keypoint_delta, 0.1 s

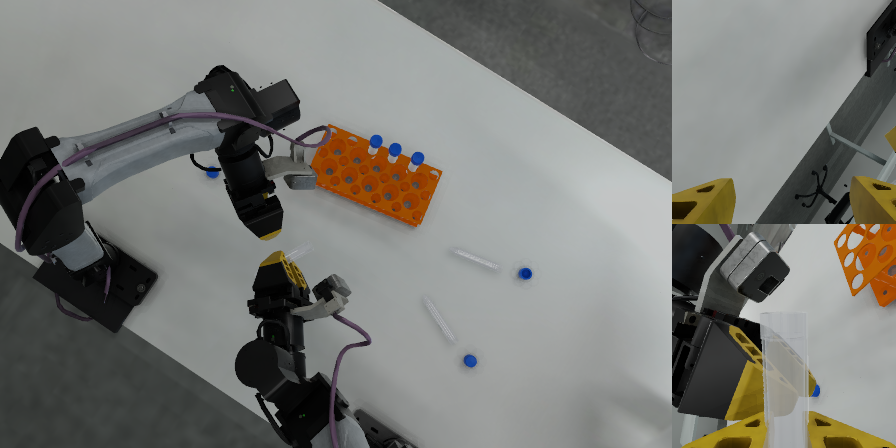R -81 799 18, -7 32 94, 42 87 -27, 13. L -112 835 76, 21 67 -71, 36 -73 -58, 52. Camera 971, 0 100 9, 100 0 0

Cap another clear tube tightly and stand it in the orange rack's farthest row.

R510499508481530486479503495 L478504508504551535473526552
